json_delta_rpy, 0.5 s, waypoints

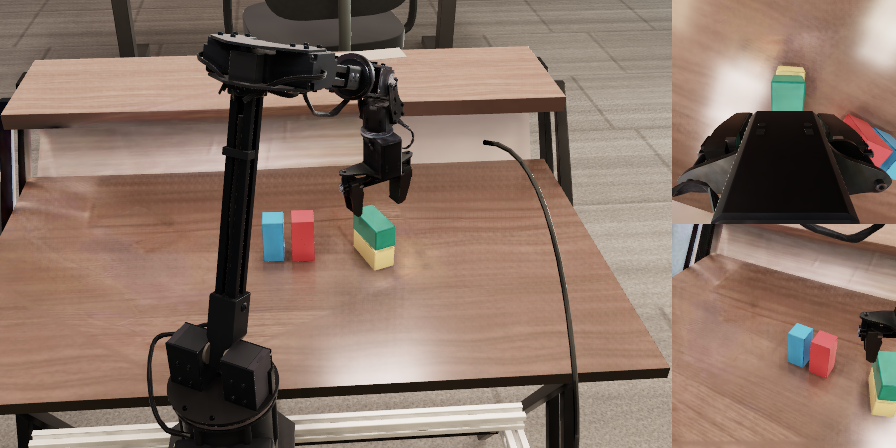R 318 -161 83, -2 -3 -100, -46 89 -2, 51. Camera -522 -89 607, 83 -2 -55, -3 -100 0

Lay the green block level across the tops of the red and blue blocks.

{"arm": {"position": {"x": 0.8, "y": 7.3, "z": -26.9}, "rotation": {"roll": 0.9, "pitch": -0.4, "yaw": 1.6}, "grip": 1.00}}
